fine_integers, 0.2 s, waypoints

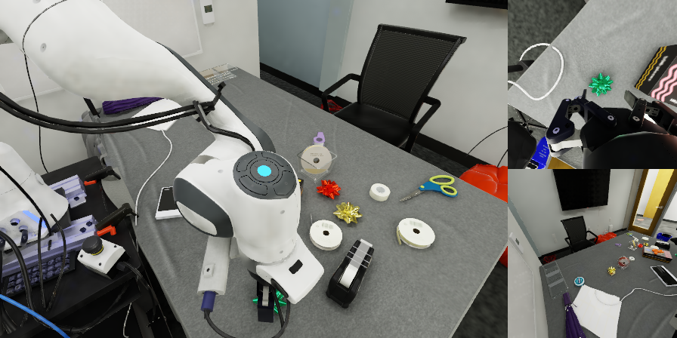R 382 -551 79, 1 2 -100, 66 75 2, 88. Camera 258 -721 611, 40 61 -68, 81 -59 -5
38211,-55110,7880,-11056,-29379,-331,8760

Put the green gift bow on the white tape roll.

38243,-55625,4155,-12667,-28704,-58,8748
